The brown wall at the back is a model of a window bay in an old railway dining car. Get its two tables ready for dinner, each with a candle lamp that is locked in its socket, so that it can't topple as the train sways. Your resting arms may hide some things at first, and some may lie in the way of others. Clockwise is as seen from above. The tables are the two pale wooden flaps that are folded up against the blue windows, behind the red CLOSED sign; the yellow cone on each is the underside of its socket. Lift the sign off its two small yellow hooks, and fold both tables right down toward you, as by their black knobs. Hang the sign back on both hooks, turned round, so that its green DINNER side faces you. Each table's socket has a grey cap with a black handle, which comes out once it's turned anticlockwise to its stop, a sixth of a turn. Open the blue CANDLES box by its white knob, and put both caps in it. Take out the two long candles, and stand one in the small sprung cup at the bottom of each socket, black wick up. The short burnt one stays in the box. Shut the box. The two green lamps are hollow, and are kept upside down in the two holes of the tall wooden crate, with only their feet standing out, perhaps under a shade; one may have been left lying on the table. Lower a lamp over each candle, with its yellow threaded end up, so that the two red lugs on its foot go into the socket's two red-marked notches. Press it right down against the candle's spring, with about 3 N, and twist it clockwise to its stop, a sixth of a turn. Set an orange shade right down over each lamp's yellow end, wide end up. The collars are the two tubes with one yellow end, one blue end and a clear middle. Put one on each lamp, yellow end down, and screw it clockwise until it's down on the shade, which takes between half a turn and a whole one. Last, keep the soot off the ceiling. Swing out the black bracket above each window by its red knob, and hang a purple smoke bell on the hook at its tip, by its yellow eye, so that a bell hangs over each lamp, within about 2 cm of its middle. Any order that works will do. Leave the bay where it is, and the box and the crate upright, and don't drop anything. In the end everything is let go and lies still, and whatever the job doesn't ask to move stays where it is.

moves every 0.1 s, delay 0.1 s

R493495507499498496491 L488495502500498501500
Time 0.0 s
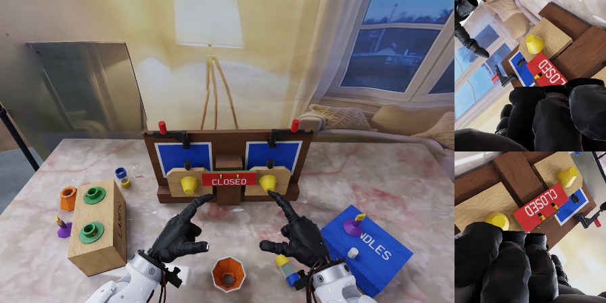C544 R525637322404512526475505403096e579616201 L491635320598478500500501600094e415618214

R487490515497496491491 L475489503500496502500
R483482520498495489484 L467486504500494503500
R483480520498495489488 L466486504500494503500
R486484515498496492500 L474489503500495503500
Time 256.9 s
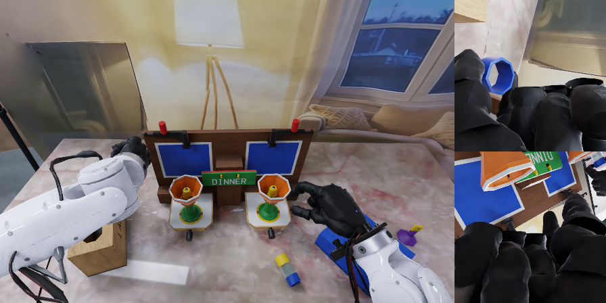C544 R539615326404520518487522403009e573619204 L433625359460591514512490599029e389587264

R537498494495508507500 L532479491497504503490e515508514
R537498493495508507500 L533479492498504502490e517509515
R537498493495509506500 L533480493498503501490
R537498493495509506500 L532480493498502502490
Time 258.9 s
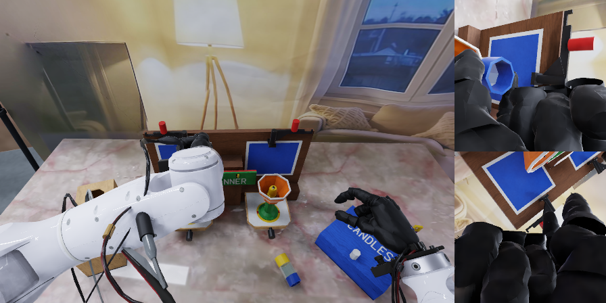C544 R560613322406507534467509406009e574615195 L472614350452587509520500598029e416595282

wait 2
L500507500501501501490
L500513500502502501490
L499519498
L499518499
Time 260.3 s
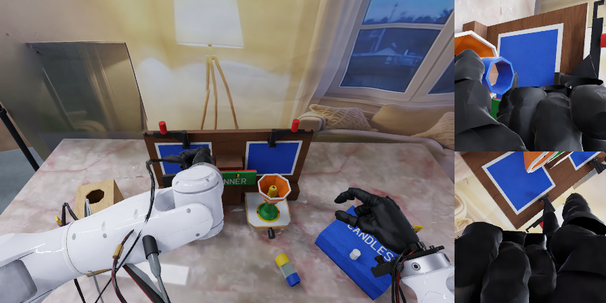C544 R560613322406507534467509406009e574615195 L472624350451586513522498598029e415598279

L500505499
L500504499
L500504499
L500504499
L500504499
L500504499
L500504499
L500504499
L500504499
L500504499
L500504499
L500504499
L500503499499506500490
L501502500500513500490
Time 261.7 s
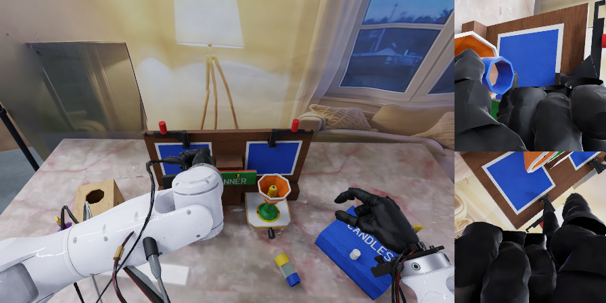C544 R560613322406507534467509406009e574615195 L472625350452586514523498597028e415599278

L499502500500514500490
L499502499500513500490
L499502499500513501490
L499501499500513501490
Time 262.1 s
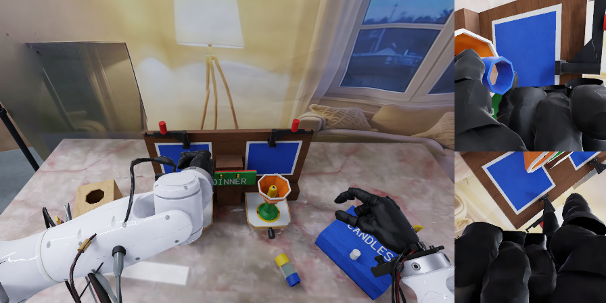C544 R560613322406507534467509406009e574615195 L472625351455587523541497591028e407596275

L499501499499512501490
L498501499499512500490
L499501499500513500490
L499502499500513501490
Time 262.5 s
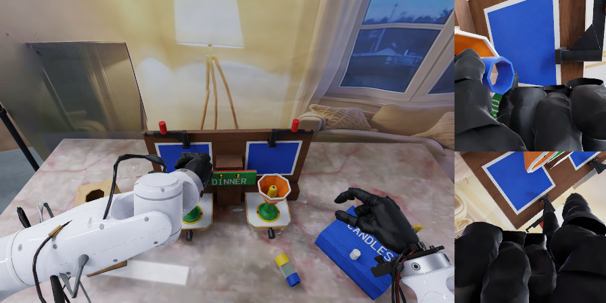C544 R560613322406507534467509406009e574615195 L472625351460587530557497582028e399592272

L499502498500512501490
L498501499500512501490
L498501499500513501490
L498502499500513501490
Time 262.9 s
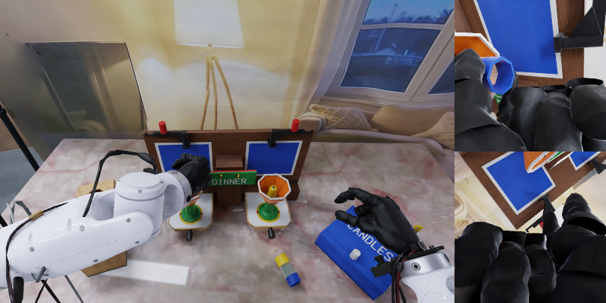C544 R560613322406507534467509406009e574615195 L473625351467586538572497570028e393587269

L498502499499512501490
L498501499499512501490
L497501500500512500490
L497502500500512500490
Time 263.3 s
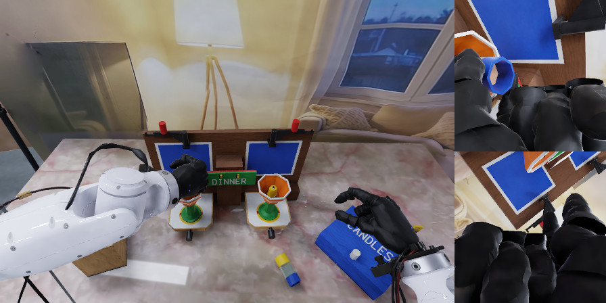C544 R560613322406507534467509406009e574615195 L473625350474586543584497555028e388582266

L497502501500512501490
L498502500500512501490
L497502500500512501490
L497501501500512501490
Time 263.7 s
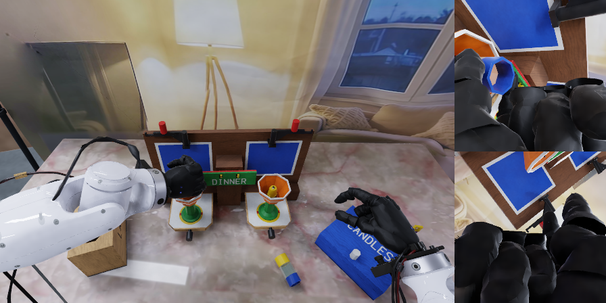C544 R560613322406507534467509406009e574615195 L473625350483586548592497538028e385579264

L497501501500512501490
L497501501500512500490
L497502501500511500490
L497502501500511501490
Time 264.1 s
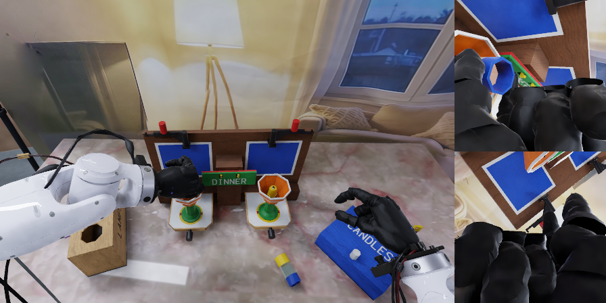C544 R560613322406507534467509406009e574615195 L473625350492586550598497521028e384576264

L498501501500512501490
L498501501500512501490
L498501502500512501490
L499501502500512500490
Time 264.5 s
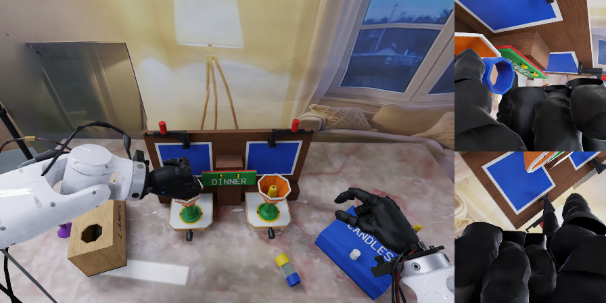C544 R560613322406507534467509406009e574615195 L473625349500586551600498503028e384575265

L499501502500512500490e505503506
L499501501500512501490
L499501501500512500490
L499501501500512500490
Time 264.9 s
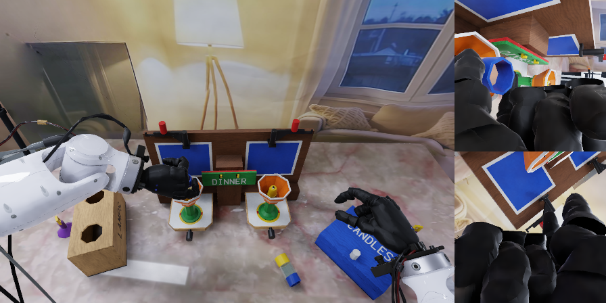C544 R560613322406507534467509406009e574615195 L473625349510586550599498484028e386575268

L499502502500512500490
L500501502500512501490
L499502502500512501490
L500501501500512500490
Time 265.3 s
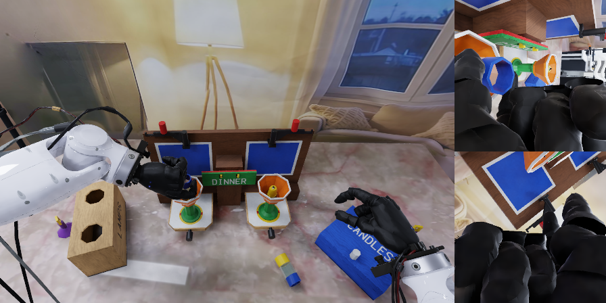C544 R560613322406507534467509406009e574615195 L473625349519586547594498467028e389575272

L499501501500512500490
L499501501500512501490
L499502502500512501490
L500502502500513501490
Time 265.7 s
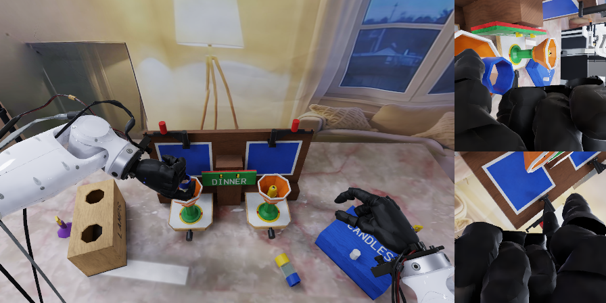C544 R560613322406507534467509406009e574615195 L473625349527586542587497450028e394575277

L500502502500507501490
L500501502
hold
hold
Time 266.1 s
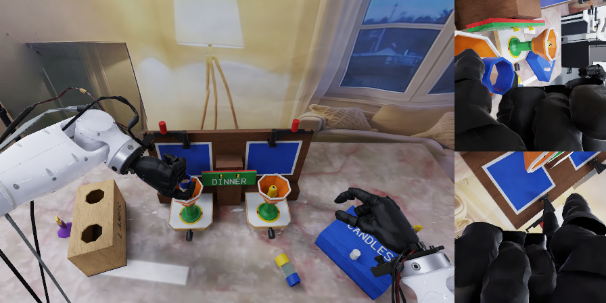C544 R560613322406507534467509406009e574615195 L473626349531586540582497443028e397575280

L499501500501500500526
L499501500501500500526
L499501500500500500520
hold
hold
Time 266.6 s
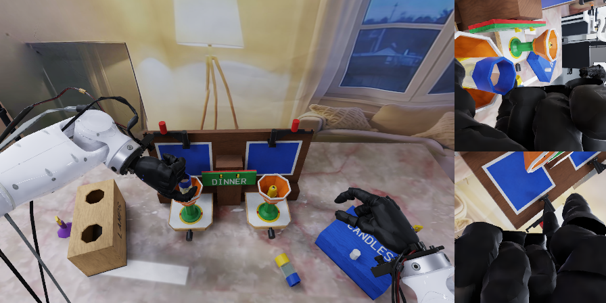C544 R560613322406507534467509406009e574615195 L472626350530586540582498443048e397575280

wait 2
L501499500497493502500
L501498501493486504500
L500498499492486504500
L500499499493487503500
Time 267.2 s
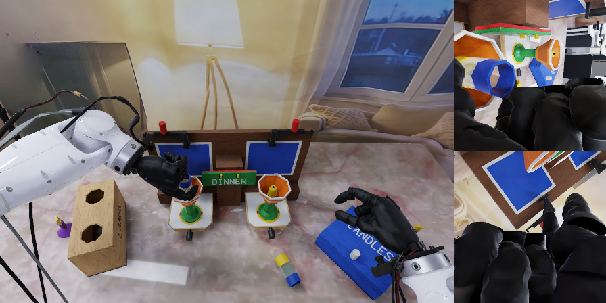C544 R560613322406507534467509406009e574615195 L473626350522590538589498454048e395574279

L500499499494487503500
L500499499493487503500
L500498499493486502500
L500498500493486502500
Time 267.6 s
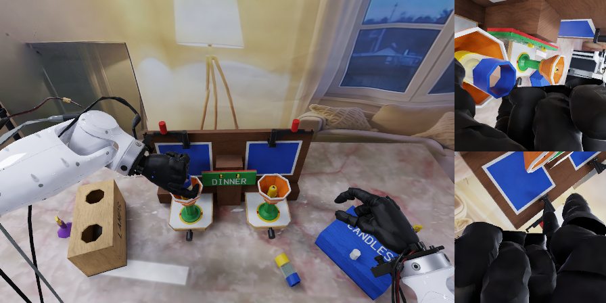C544 R560613322406507534467509406009e574615195 L473626350510594531596499473048e393574276

L499499499493487501500
L500499500493487501500
L499499500492487501500
L500498499493487500500
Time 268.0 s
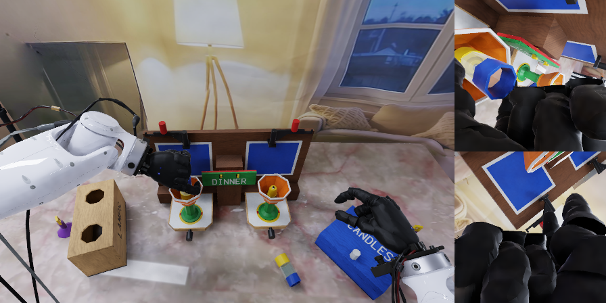C544 R560613322406507534467509406009e574615195 L472626350502598522600499494048e391575275

L499499500493486500500
L499499499492486500500
L500499499493487499500
L500499499493487498500
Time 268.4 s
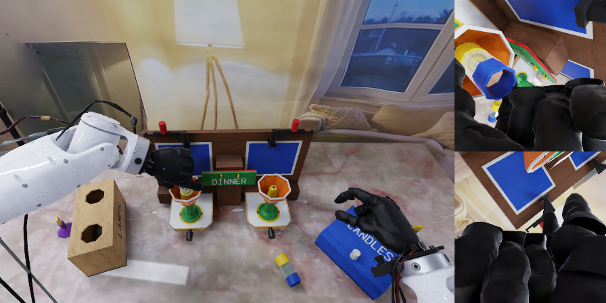C544 R560613322406507534467509406009e574615195 L472626350499599511599500514048e391576273

L499500499493487498500e497499497
L499499500493486498500e497497498
L498499500497479500500
L499498499500472500500
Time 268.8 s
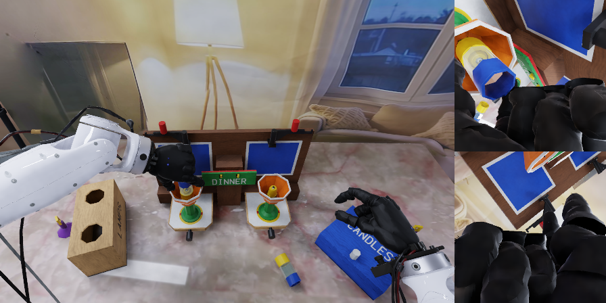C544 R560613322406507534467509406009e574615195 L471626351500600500593500537048e390578272

L501499495500470500500
L502500495500470500500
L503499495500470500500
L505499495500470499500
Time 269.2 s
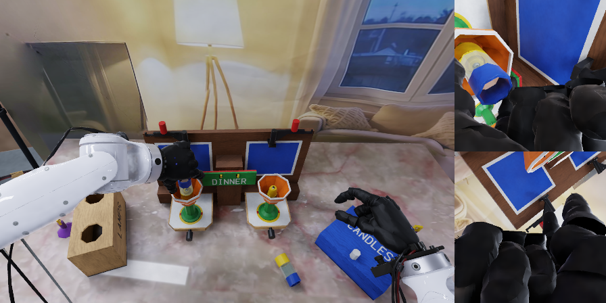C544 R560613322406507534467509406009e574615195 L470626351499600500567500574048e389582268

L506499495500470499500
L505499496500470499500
L506499497500470499500
L506500497500470499500e533522516
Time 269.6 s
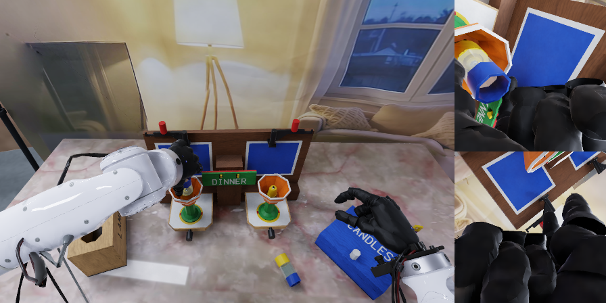C544 R560613322406507534467509406009e574615195 L470626351499600501526500597048e397588272

L506500497500470499500e536519518
L505501497499470498500
L505500499500483499460
L504499501500496500460
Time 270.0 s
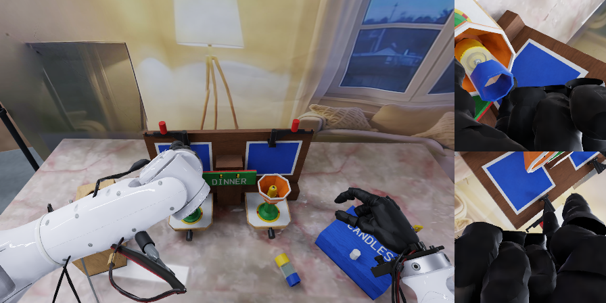C544 R560613322406507534467509406009e574615195 L471626349500600500484500599038e409594278

L499499502500500500475
L499499502500500500475
L499499501500500500475
L499499501500506500490
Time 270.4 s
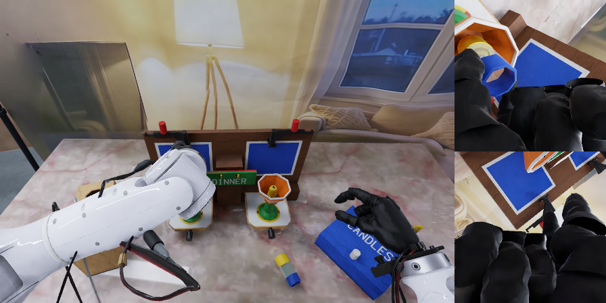C544 R560613322406507534467509406009e574615195 L471626349500600500483500599028e410594279

L499500501500513500490
L498500500501514500490
L498500500501512500490
L498500500500512500490
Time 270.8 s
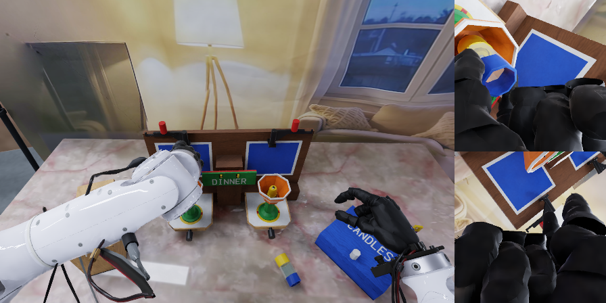C544 R560613322406507534467509406009e574615195 L472626350500600500499500600028e405593276

L498500500500512500490
L498500500500517500490
L499500500500523500490
L496500501500524501490
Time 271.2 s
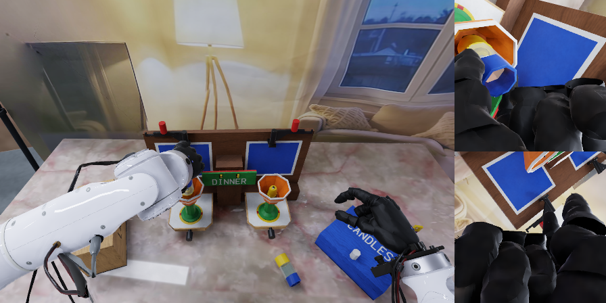C544 R560613322406507534467509406009e574615195 L472626350500600500523500597028e399590273

L496500501500524501490
L496500501500524500490
L495501502500524500490
L496501502500524500490
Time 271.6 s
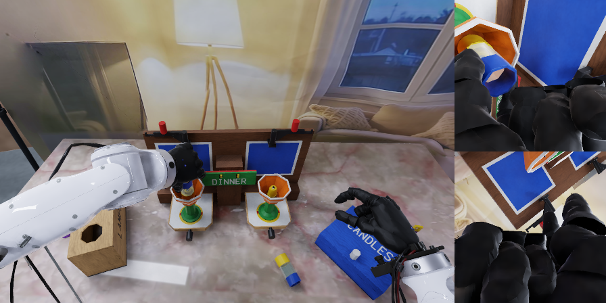C544 R560613322406507534467509406009e574615195 L472627350500600500557500582028e391585269

L496500503500523501490
L496500503500523501490
L497500503500524500490
L497500503500524500490
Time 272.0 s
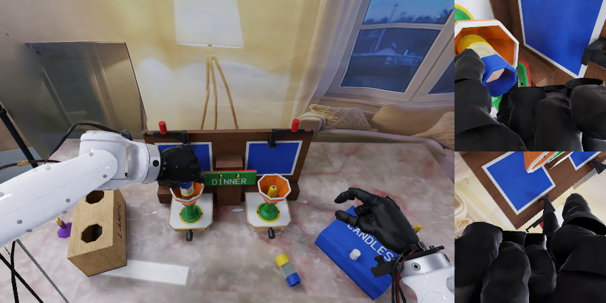C544 R560613322406507534467509406009e574615195 L472627350500600500583500556028e389581269

L497501503500524500490
L499500503500523500490
L499500503500523500490
L499500502500524500490
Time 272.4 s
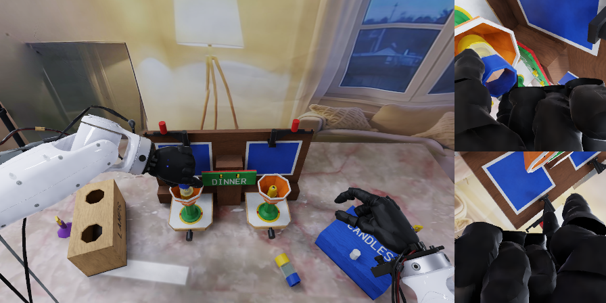C544 R560613322406507534467509406009e574615195 L472627350500600501597499522028e392577274

L499500503499524501490
L499500503499524501490
L500500503500524501490
L499500504500514501490
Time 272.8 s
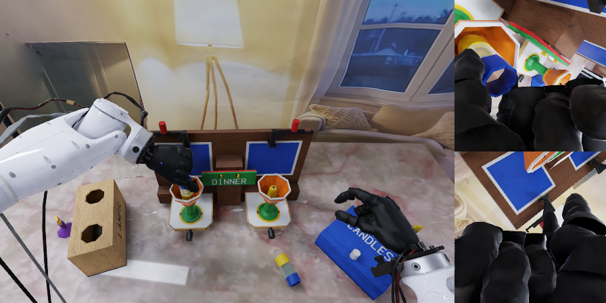C544 R560613322406507534467509406009e574615195 L472627349501600500599499486028e398572282

L499500504500503501490
L499500501
hold
hold
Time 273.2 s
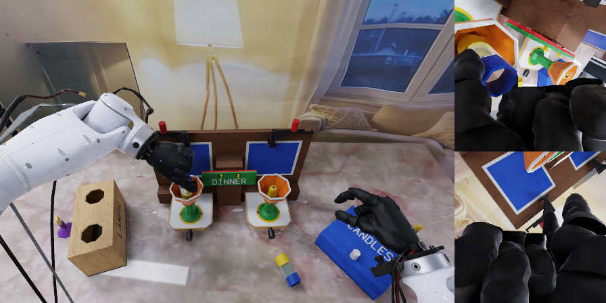C544 R560613322406507534467509406009e574615195 L472627350500600500598500478028e402570286

hold
L499499500500500500525
L499499500500500500525
L500499500500500500520
hold
